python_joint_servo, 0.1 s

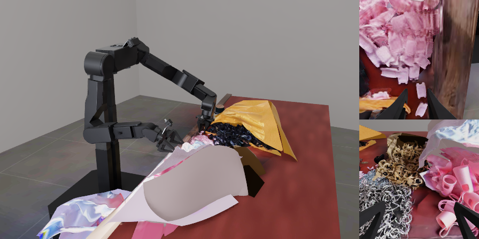R joints 5 4 -2 -106 -4 -1 33, 437 -238 98, 92 -3 -38, -3 -100 0, 100. L joints 51 -29 -68 60 50 -64 -64, 437 179 18, -16 -16 -97, -99 3 15, 27. Camera 990 -1728 819, -32 88 -34, 94 34 0
right.servo_j([0.087, 0.078, -0.035, -1.844, -0.073, -0.020, 0.580])
right.gripper.move(0.100)
left.servo_j([0.899, -0.514, -1.185, 1.051, 0.864, -1.112, -1.114])
left.gripper.move(0.027)

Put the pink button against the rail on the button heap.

right.gripper.move(0.099)
left.servo_j([0.888, -0.514, -1.186, 1.046, 0.874, -1.113, -1.110])
